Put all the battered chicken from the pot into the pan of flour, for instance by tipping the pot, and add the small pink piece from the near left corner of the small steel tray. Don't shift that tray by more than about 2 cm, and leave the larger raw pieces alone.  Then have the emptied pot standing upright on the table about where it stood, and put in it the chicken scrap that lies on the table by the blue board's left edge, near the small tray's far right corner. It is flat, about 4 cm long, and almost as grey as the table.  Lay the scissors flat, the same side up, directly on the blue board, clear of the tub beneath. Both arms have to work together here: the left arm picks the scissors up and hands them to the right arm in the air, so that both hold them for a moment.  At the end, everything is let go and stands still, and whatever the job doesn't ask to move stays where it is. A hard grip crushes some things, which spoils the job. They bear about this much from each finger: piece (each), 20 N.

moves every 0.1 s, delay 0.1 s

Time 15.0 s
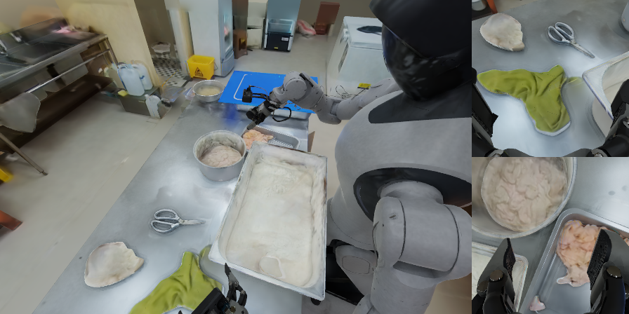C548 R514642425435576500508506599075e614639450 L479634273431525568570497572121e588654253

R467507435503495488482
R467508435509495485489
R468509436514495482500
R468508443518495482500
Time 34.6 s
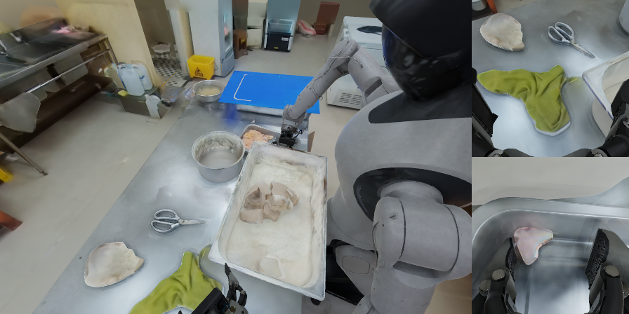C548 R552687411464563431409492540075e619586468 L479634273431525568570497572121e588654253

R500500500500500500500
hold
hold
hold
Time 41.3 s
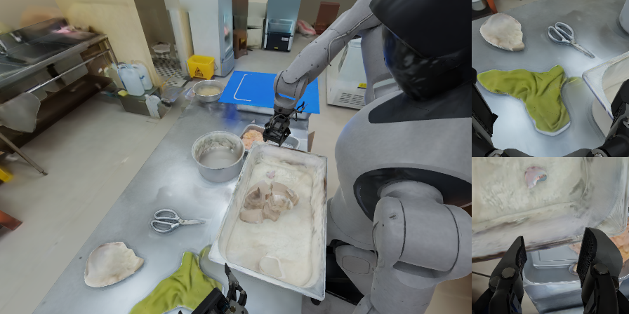C548 R538646407486598489415494552055e608545444 L479634273431525568570497572121e588654253

R483502573508508501494e510520524
R484506571507508500494
R484509572507507500485
R485511573508507500488
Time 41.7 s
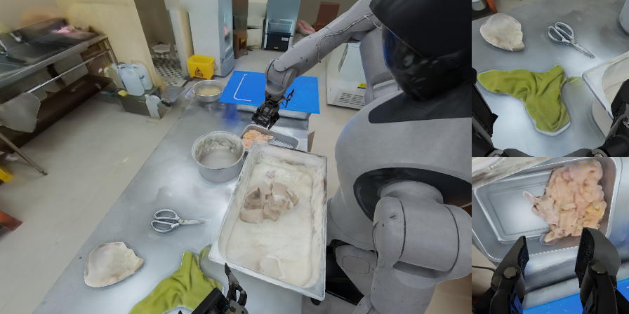C548 R532648436485599502419487558046e609551451 L479634273431525568570497572121e588654253

R485514572508508499484e492523514
R485516571508508499490e489526514
R485519570507508500494
R485520569507508499500
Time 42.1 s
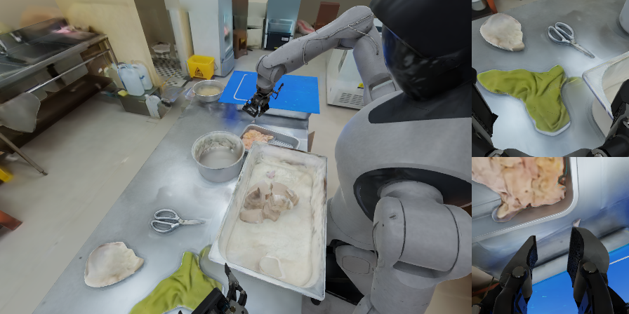C548 R526654465487598515425480563031e605559454 L479634273431525568570497572121e588654253

R488524566507508497500
R489526562507507496500e473534503
R498537542503505490500e467540499
R504546523499504486500
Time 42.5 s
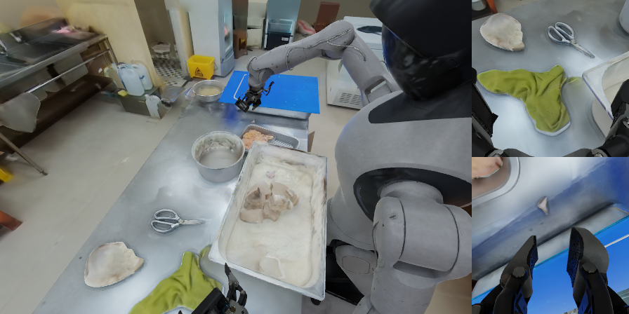C548 R523664489496597524430480569031e594571454 L479634273431525568570497572121e588654253

R506547509498502486500
R506542505499501489500
R504532502499500493500
R503524501499500496500
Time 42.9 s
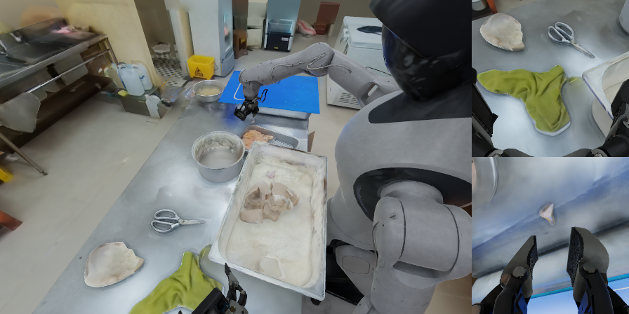C548 R525681492513597521429494570031e584584451 L479634273431525568570497572121e588654253

R500512500
R500505499
R498500499
R498499499
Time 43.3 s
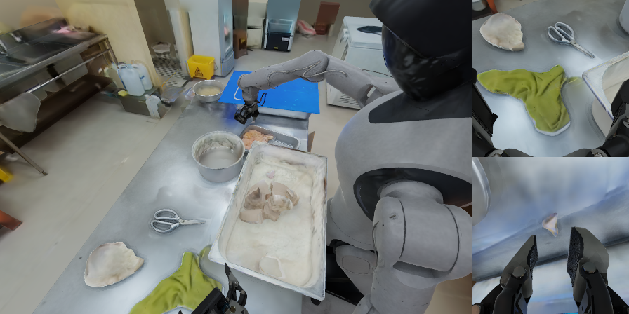C548 R526684492514597521429495570031e581589450 L479634273431525568570497572121e588654253

R498499499
R498499499
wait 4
R501502501
R502505501
R503507501
R504507502
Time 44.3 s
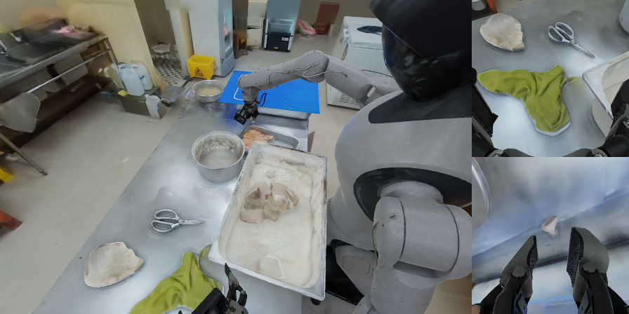C548 R526685492513597521429495570031e581589450 L479634273431525568570497572121e588654253

R505507503
R505507503
R505507502
R504507502
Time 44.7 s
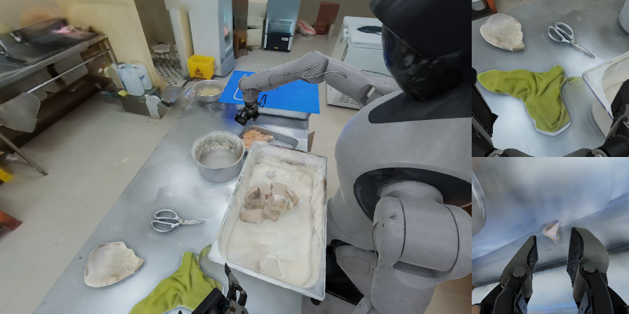C548 R526687492513597521429495570031e582590450 L479634273431525568570497572121e588654253

R505507502
R505507503
R504505503
R503505502
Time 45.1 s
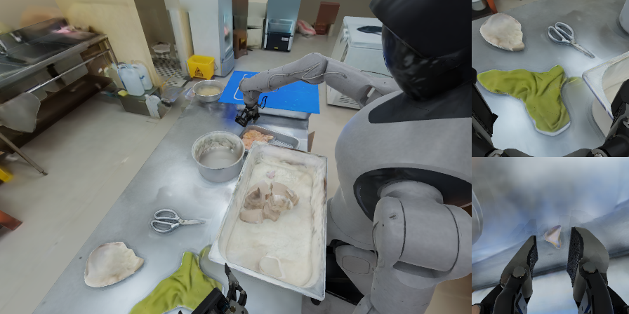C548 R527690492513597520429495570031e582592451 L479634273431525568570497572121e588654253

R503503503
R502504502
R502504502
R502504502
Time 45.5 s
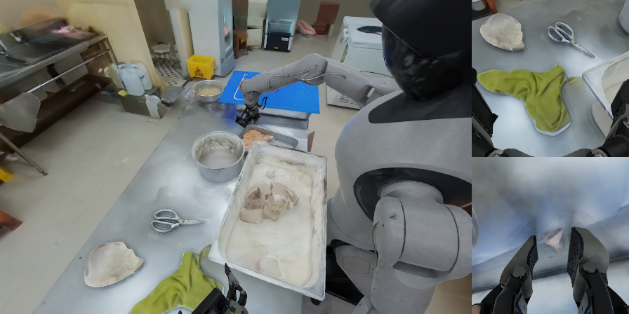C548 R528691493513597520429495570031e582592451 L479634273431525568570497572121e588654253

R500500500
R500500500
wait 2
R501500500500500500495
R501500500500500500495
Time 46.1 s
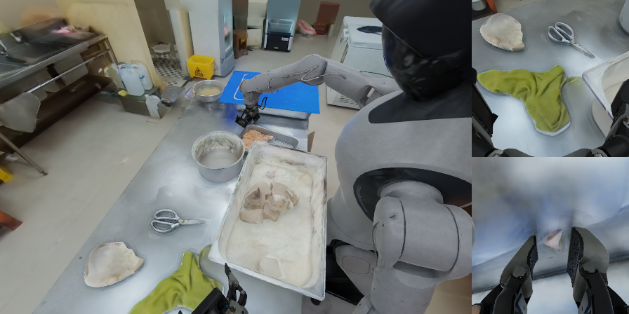C548 R527691493513597521429495570030e581593450 L479634273431525568570497572121e588654253

R501500500500500500492
R501500501500500500492
R501500501500500500492
R501500501500500500492
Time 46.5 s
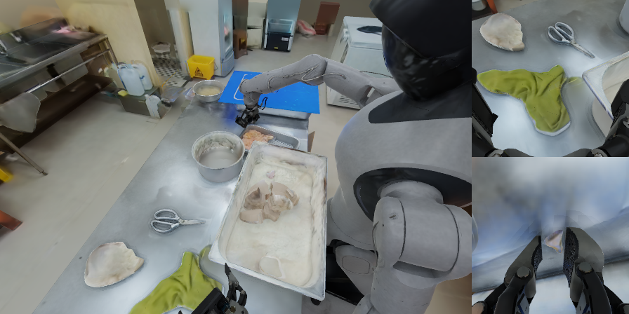C548 R527691492513597520429495570020e582593450 L479634273431525568570497572121e588654253

R500500501500500500492
R500500501500500500493
R500500501500500500495
R500500500500500500495
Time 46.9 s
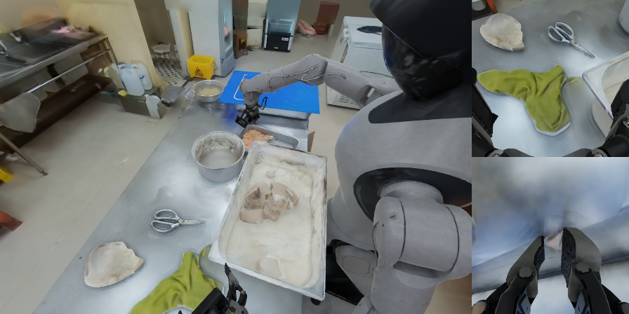C548 R527691493513597520429495570017e582592451 L479634273431525568570497572121e588654253

R500500500500500500506
R500491500
R500481500501500501500
R499464500501500504500
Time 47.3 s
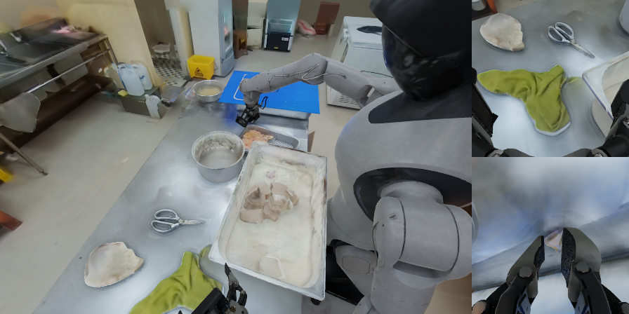C548 R528688493513597521429494570017e584588452 L479634273431525568570497572121e588654253

R499453500501500505500
R497441500503500513500
R495436496505500519500e559457523
R484447475501501516500e542472514
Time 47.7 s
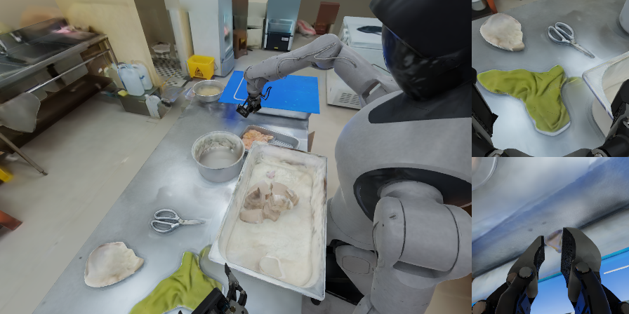C548 R527667493498596527431479569017e593575455 L479634273431525568570497572121e588654253

R470462455498501512500
R461473443497500508500
R459477440498500505500
R458480438498500504500
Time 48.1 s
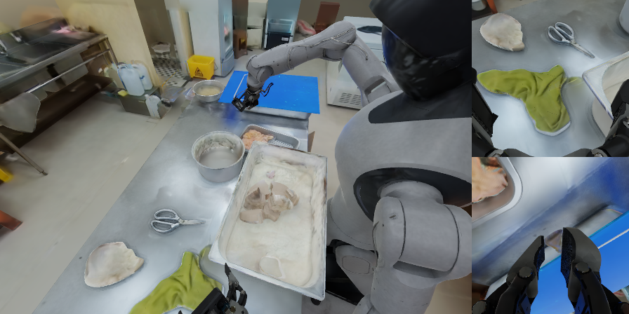C548 R514655474487596525437473572017e597568455 L479634273431525568570497572121e588654253

R460483436497499504500e474502484
R464489435496499502500e474508485
R467494431495500502500
R469498429495500501500
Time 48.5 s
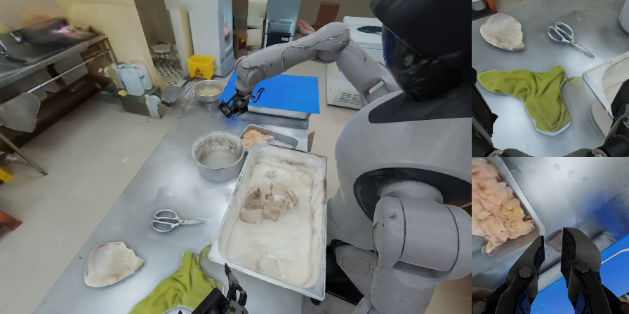C548 R500650450483596520439474575017e586568448 L479634273431525568570497572121e588654253

R471500428494500500500
R474504433494500500500e470515475
R476508437495500500500e472519475
R484528457496500500500
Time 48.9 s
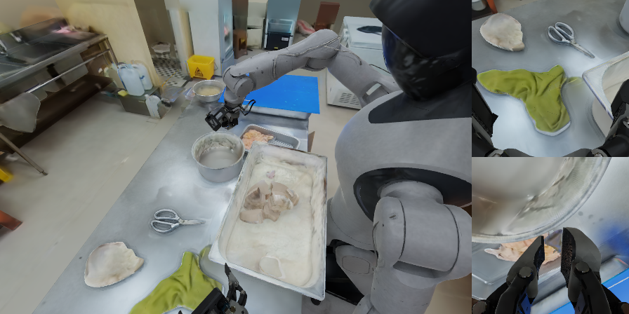C548 R490650427483598514440478577017e577571440 L479634273431525568570497572121e588654253

R492544473
R499557490
R501561496
R503558499e493537498
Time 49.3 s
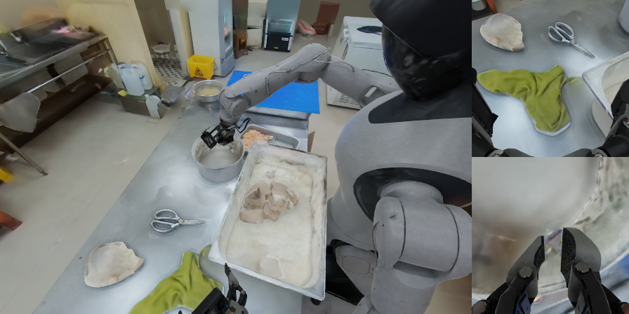C548 R486667418482598511440480577017e570581435 L479634273431525568570497572121e588654253

R503552499e495537498
R502538496
R501525497
R500511497499500500518
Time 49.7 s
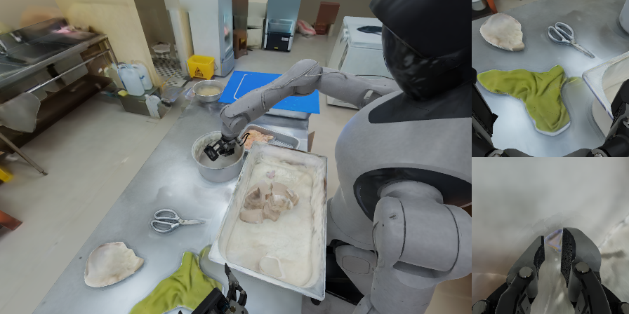C548 R487686418483598511440480577017e568593434 L479634273431525568570497572121e588654253

R500504498500500500518
R500500499500500500513
hold
hold
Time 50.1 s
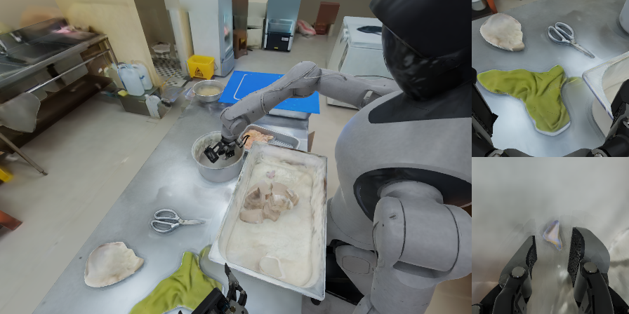C548 R487687418483598511440481577033e568594433 L479634273431525568570497572121e589653252

hold
Le508493489
Le515486478
L501503500e517481473
L501502500e517479472
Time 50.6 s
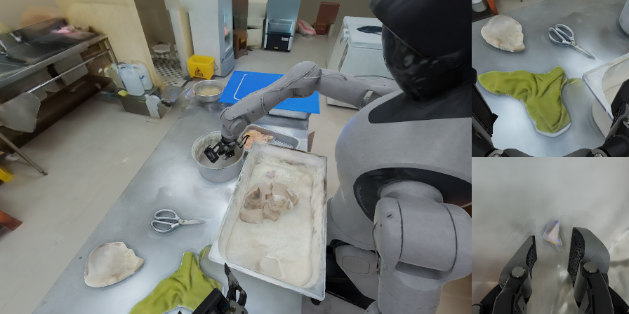C548 R487687418483598511440481577033e568594433 L479634273431524568570497572121e592650247

Le517475470
Le517471468
Le516468468
hold
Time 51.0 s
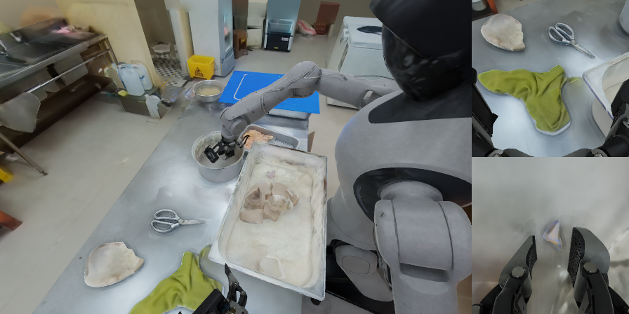C548 R487687418483598511440481577033e568594433 L479634273431524568569497572121e596644239

hold
L499499501
L499499501
hold
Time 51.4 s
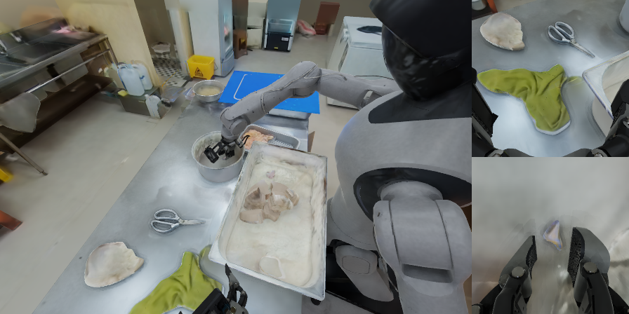C548 R487687418483598511440481577033e568594433 L479634273431525568570497572121e598640236

hold
hold
hold
hold
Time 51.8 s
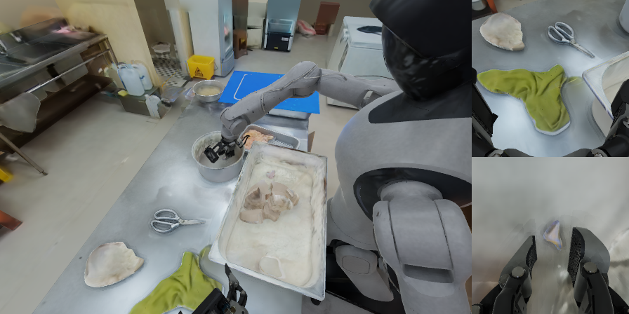C548 R487687418483598511440481577033e568594433 L479634273431525568570497572121e598639235

hold
R500491500 L496502508499498497500
R500481500 L492504517498496493500
R498460501500500501506 L487507534497493488500
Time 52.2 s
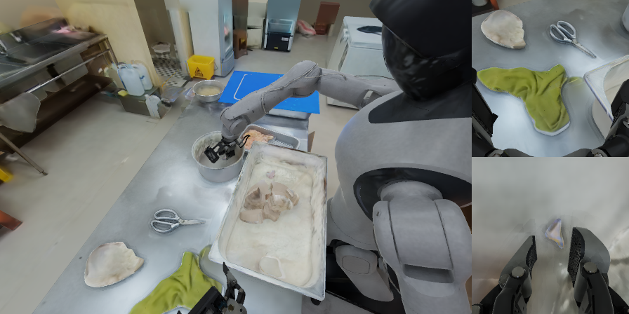C548 R488684417484598511439481577033e568591434 L477636275430529565566494575121e595638234

R497446502500500501506 L482509544496491485500
R496433501500500502513 L482509552496492484500
R496428501500500502510e511473509 L481508552495492483500
R492436491502500511509e515475513 L481508552495492483500
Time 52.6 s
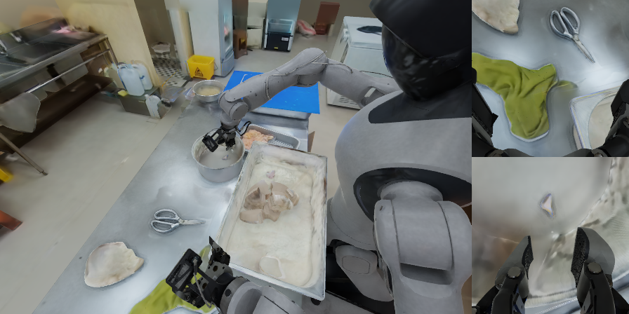C548 R488660417484598512439481577047e571581437 L468641292430550550549483585121e579634230

R488447482503500519500 L480507551495492484500
R490458471504497523500 L480509549495491484500
R487462468505498528500 L479508549495491484500
R489467464504497529500 L478507549495491484500
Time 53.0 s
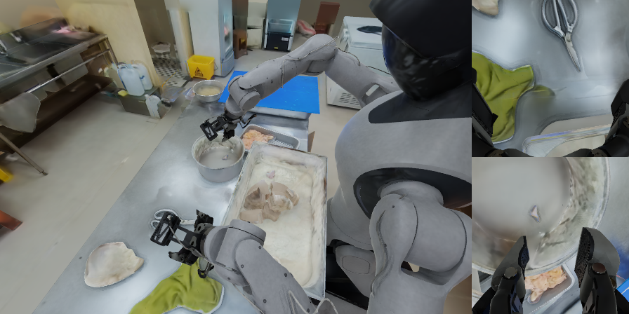C548 R483642407453586518450457575050e576573440 L461647310439570536530479593121e551627235

R491469463503495528500 L476505550496491484500
R492471464502495528500e502503504 L475511547495493488500
R493473463501495528500e498508501 L473517540494494492500e458487550
R495477462500494527500 L472530531492496495500e470491543
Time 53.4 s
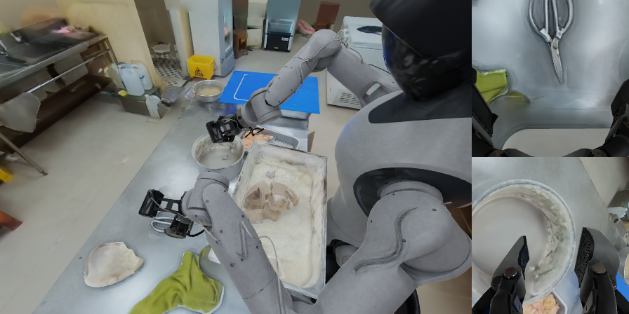C548 R479629393420558517469437571050e577571441 L451654327449583522514482597121e530624254

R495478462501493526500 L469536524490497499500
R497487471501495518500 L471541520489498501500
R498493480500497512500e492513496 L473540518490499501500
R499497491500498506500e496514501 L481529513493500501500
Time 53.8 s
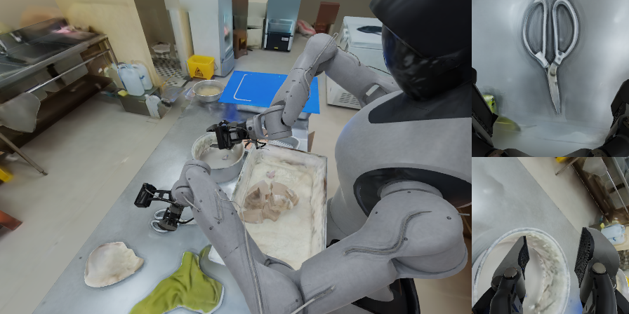C548 R477621382406532512485429568050e575574439 L439670334448585508511497599121e522624269

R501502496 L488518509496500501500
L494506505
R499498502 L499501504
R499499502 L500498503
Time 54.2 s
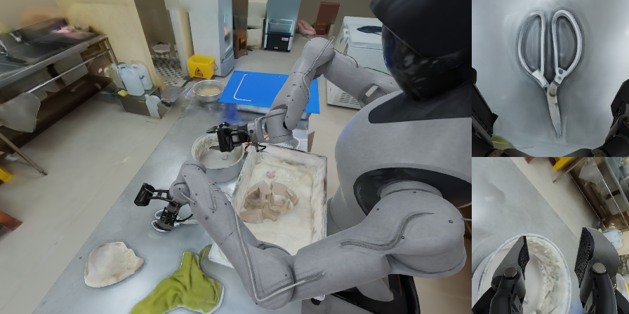C548 R477622380406532511484429568050e574577439 L436674336447585505510501599121e521624275

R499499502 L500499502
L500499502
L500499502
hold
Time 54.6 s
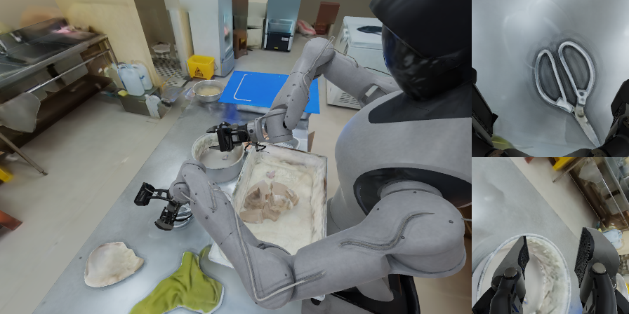C548 R477622381406531511484429569050e574577439 L436674336447585505510501599121e521624276

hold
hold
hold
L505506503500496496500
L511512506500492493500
